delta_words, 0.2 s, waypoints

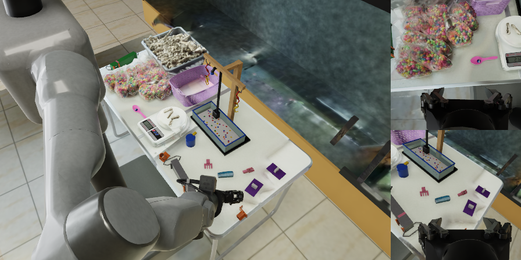R 108 853 433, 36 74 57, 93 -24 -28, 89. L -451 866 991, 29 94 18, 53 -1 -85, 89. Camera 1059, 0 77 63, 100 0 0

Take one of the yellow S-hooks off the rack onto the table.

R left 2 down 2 away 106 tipaway 13 ccw 3 tipright 2 L right 0
